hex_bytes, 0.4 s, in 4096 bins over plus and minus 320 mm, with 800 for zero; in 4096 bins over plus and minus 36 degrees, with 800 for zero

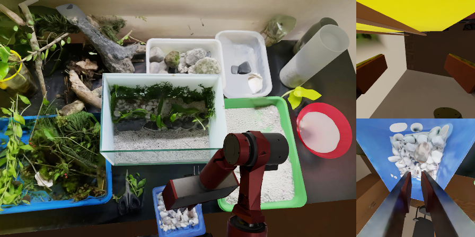R 90 691 -8, -19 92 -34, 94 27 19, 14. L -542 387 -122, -3 96 29, 9 29 -95, 92. Camera 780, 9 94 32, 99 -10 0

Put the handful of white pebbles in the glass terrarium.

7F57B989B7F27547ECD9B800800800800800800012
